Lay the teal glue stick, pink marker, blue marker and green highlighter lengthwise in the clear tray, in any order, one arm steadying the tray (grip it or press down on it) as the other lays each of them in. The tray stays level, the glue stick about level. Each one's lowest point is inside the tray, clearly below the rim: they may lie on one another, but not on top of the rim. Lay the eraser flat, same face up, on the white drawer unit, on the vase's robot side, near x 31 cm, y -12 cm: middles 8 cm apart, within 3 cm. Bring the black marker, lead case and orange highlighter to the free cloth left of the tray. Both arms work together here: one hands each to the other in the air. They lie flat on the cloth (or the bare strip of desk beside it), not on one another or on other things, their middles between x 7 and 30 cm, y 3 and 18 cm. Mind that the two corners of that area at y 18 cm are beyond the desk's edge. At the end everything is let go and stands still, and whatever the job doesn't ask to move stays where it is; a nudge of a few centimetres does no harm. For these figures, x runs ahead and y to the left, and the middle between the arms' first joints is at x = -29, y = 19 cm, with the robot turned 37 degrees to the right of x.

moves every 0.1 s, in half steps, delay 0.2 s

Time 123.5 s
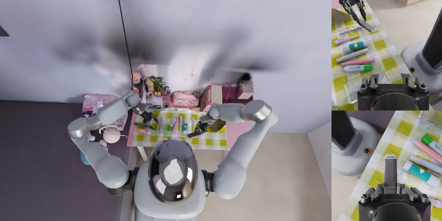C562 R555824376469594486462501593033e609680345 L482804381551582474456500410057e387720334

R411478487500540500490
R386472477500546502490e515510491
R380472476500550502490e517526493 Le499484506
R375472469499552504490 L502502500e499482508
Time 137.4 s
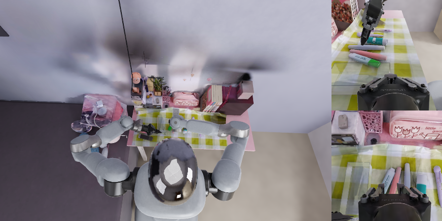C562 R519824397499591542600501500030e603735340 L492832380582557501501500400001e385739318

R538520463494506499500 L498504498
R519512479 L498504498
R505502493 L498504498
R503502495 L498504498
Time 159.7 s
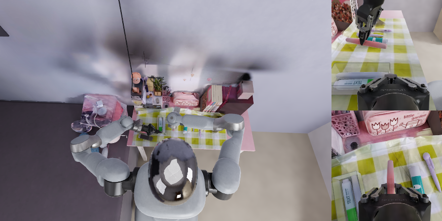C562 R519825402510593537596501471018e594727349 L492832380582557501501500400001e385739318

hold
hold
hold
hold
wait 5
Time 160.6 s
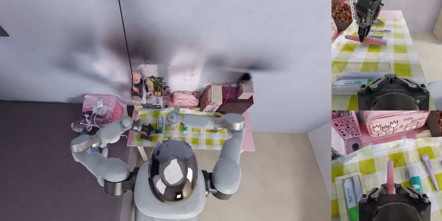C562 R519823402510592537596501472018e593726350 L492832380582557501501500400001e385739318

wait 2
R486500500501494496490
R472500503503490493490
R434500505508478488490
R412500507511468484490
R401502503509466482490
R414502507509470482490
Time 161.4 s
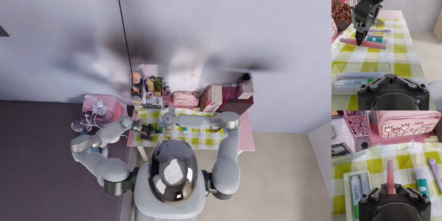C562 R507822403511590543599495486018e584726353 L492832380582557501501500400001e385739318

R444514507508480488490
R472526503505490495490
R496530499
R499524494
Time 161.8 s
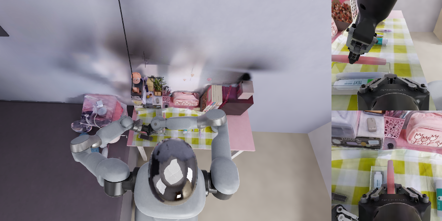C562 R495824404511586549599487501018e571726356 L492832380582557501501500400001e385739318

R501520492
R500518488
R499516492498500498490
R499514496494500499490
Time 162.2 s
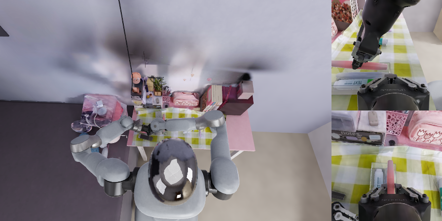C562 R495828403511586549599486501018e570728356 L492832380582557501501500400001e385739318

R500520500488502500490
R500526502482504501490
R499522504486504500490
R499514506492504501490
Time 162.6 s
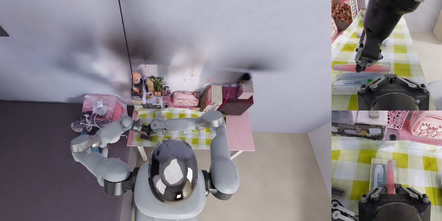C562 R495832401512590541599486502018e569729356 L492832380582557501501500400001e385739318

R498508500
hold
hold
hold
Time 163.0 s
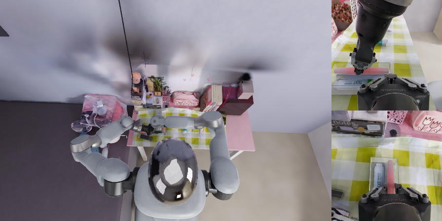C562 R495833402512592538599486500018e568730355 L492832380582557501501500400001e385739318

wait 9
R500500500500500500514
R500498500500500500506
hold
hold
R498486500
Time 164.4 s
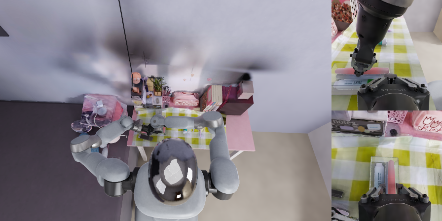C562 R495833402512592538599487500024e568730355 L492832380582557501501500400001e385739318

R496474501
R506458499
R517452493500502502500
R550468483501506504521
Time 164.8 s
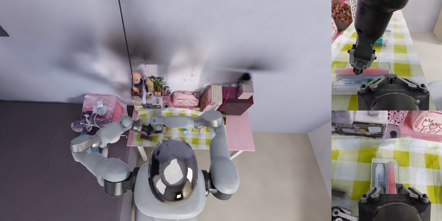C562 R495829402512592538599487500024e571728356 L492832380582557501501500400001e385739318

R577490475501508506521
R608504465501510508515
R615508460502510510500
R620510455500512510500
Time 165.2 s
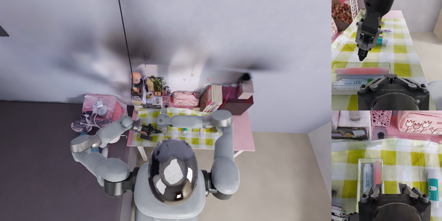C562 R509825398510592538599492494044e585725353 L492832380582557501501500400001e385739318

R616510454498512511500
R597508461499510508500
R580506468499508506500e576498444
R545504476e545502464
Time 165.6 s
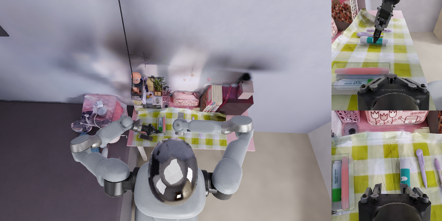C562 R531827391507592538599499485044e606723344 L492832380582557501501500400001e385739318

R520502488
R501498496
hold
hold
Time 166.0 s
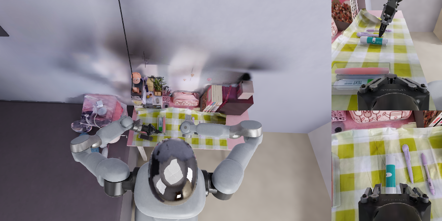C562 R537827389506593537599500483044e614723338 L492832380582557501501500400001e385739318

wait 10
R502506514
R505510528
R510514545
R511518555
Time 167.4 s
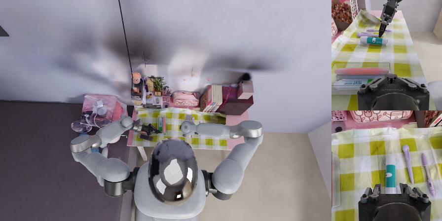C562 R538828390506593537599500484044e613723339 L492832380582557501501500400001e385739318

R509522541
R507526519
R502532502
R504536499
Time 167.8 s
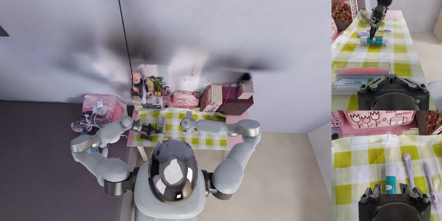C562 R539832398506592538599501484044e611724340 L492832380582557501501500400001e385739318

R504528499e495524493
R504520499e497520492
R502512498500502500460
R502506502500502500460
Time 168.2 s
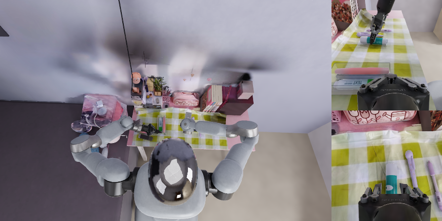C562 R539837398506593537599500484044e610727339 L492832380582557501501500400001e385739318

R500502502500500500467
R500502500500500500472
R500488500500500500472
R502474500500502500472
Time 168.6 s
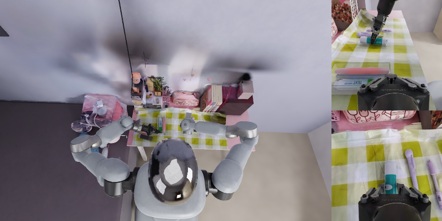C562 R539838398506593537599500484029e610728339 L492832380582557501501500400001e385739318

R500442502
R498420502
R495428505
R497450505e513490494
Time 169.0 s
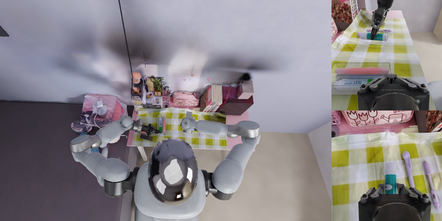C562 R539828397506593537599500483029e612725338 L492832380582557501501500400001e385739318

R500478500e507502493
R500492500
hold
hold
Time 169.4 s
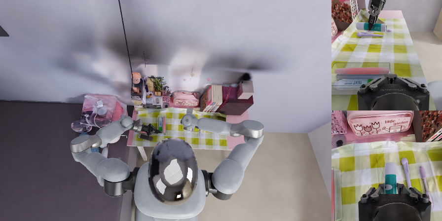C562 R539822398506592538599501483029e614723338 L492832380582557501501500400001e385739318

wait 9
R484500501500498500490
R470502503500496502490
R434504507501492506490
R411504513501492508490
R385502516502490510490
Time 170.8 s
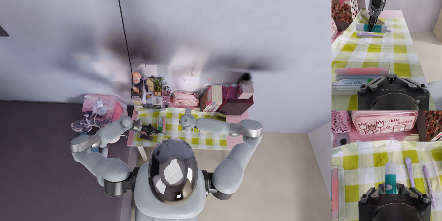C562 R535822398504593538599501485029e611724340 L492832380582557501501500400001e385739318

R377504517502490510490
R375506515500488510490
R375506515500488510490e421540522
R391504516501490508490e429540514
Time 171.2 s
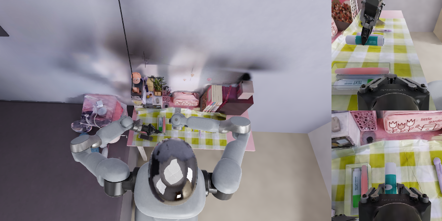C562 R509823400494592538599509494029e597729347 L492832380582557501501500400001e385739318

R402506511499492508490
R437512511501496504490
R465520508500498502490
R489534504
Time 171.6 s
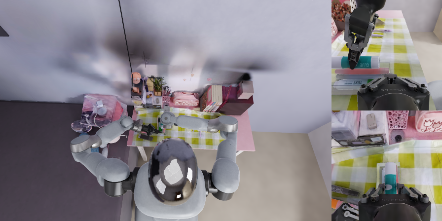C562 R490824403487592538599514501029e586734349 L492832380582557501501500400001e385739318

R498542502
R502538500e493530485
R502532500e495530485
R500520498
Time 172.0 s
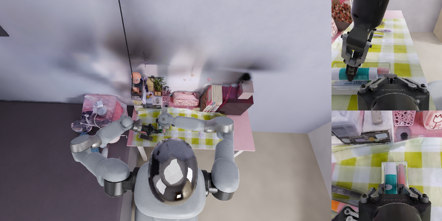C562 R488830403487592538599514502029e582737349 L492832380582557501501500400001e385739318

R498508502
R496500503
hold
hold
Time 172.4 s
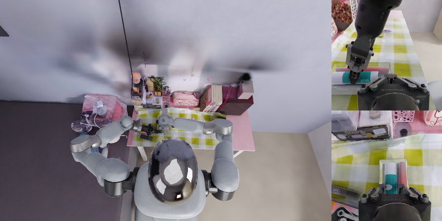C562 R489833403487592537599514501029e582740348 L492832380582557501501500400001e385739318

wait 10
R500500500500500500514
R500500500500500500506
R500500500500500500505
hold
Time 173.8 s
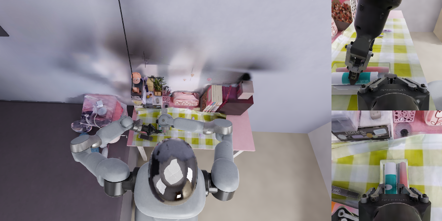C562 R488833403487592538599514501033e582740348 L492832380582557501501500400001e385739318

R502486500
R504474499
R516446487 L498504500500498502521
R528428471 L498504500500498502521
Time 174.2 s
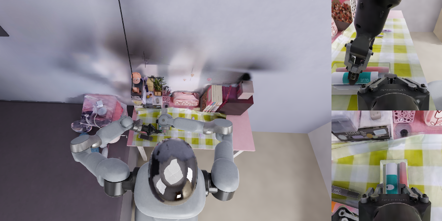C562 R488832403487592538599514501035e583739348 L492832380582557501501500400001e385739318

R535422454e560488484 L502496498500500500517
R538428439e565492477 L502492502502500498506
R531450444 L498482502
R521464458 L494474501
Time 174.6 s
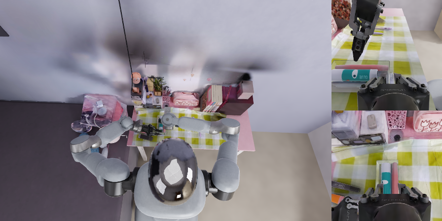C562 R496817396488592538599513500035e592736346 L491833380582558501501500400021e384739317

R513480480 L472450501
R505492491 L455430500
Re502476510 L433426501
Re500472514 L428430494
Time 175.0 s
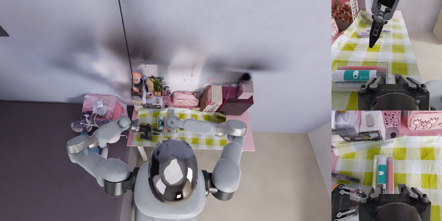C562 R499812390487592538599514501035e597734344 L485825379582558501502499400022e380734314

L440444494
R499502496 L459458499
L487474498e493496485
L499486504e499504492
